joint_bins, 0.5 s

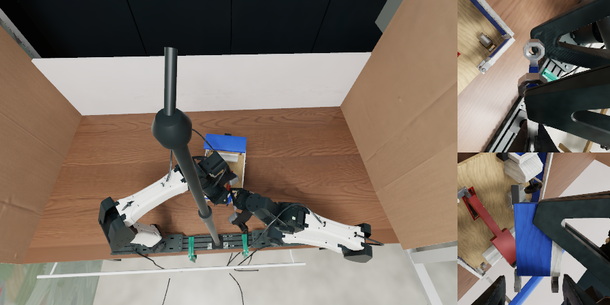R joints 71 28 37 -42 27 -104, 138 -80 233, 66 56 -50, 1 66 75, 42. L joints -54 82 76 -66 26 -8, 114 -38 216, -21 -47 -86, -72 -52 46, 4. Camera -149 -35 1010, 51 -3 -86, -5 -100 0

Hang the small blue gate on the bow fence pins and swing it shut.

149 127 158 70 168 161 111 128 128 128 128 128 128 0
